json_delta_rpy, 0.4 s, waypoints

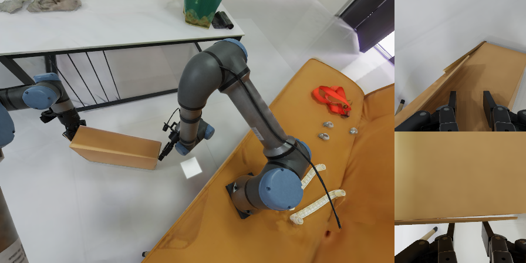R 343 -141 138, -42 78 -46, 47 -25 -85, 33. L 559 185 172, -57 1 -82, 74 -43 -52, 33. Camera 109 -41 1002, 31 -37 -88, -43 -88 22

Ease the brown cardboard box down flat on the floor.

{"right": {"position": {"x": 2.1, "y": 2.6, "z": 22.5}, "rotation": {"roll": 0.0, "pitch": -0.3, "yaw": -0.2}}, "left": {"position": {"x": -3.4, "y": -4.0, "z": 20.5}, "rotation": {"roll": -0.3, "pitch": 0.4, "yaw": 0.1}}}
